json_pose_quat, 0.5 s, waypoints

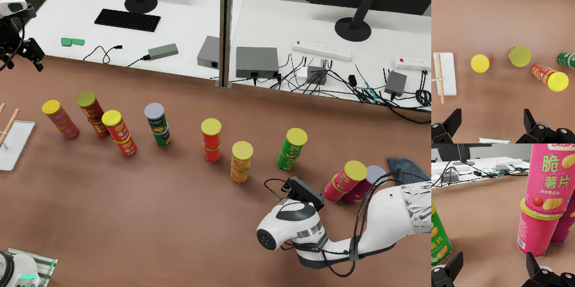R 494 -419 69, 75 -46 -47, -53 -85 0, 88. L 541 525 444, -7 0 -100, 9 -100 0, 88. Camera 34 -155 1083, 49 10 -86, 20 -98 0
{"right": {"position": [0.494, -0.419, 0.069], "rotation": [0.139, 0.825, -0.237, 0.493], "gripper": 0.088}, "left": {"position": [0.541, 0.525, 0.444], "rotation": [0.000, 0.998, 0.044, -0.037], "gripper": 0.088}}

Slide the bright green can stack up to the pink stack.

{"right": {"position": [0.523, -0.319, 0.075], "rotation": [0.017, 0.856, -0.029, 0.515], "gripper": 0.089}}
